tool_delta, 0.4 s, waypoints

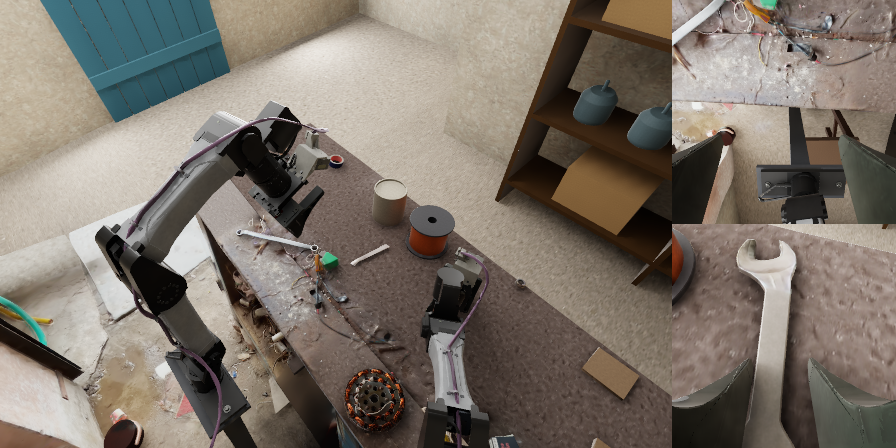R 328 832 578, 55 29 78, 82 -1 -58, 41. L -104 558 557, 34 89 29, 64 0 -77, 87. Camera 845, 0 72 70, 100 0 0

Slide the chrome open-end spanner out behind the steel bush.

R495495500502499500459 L500500500
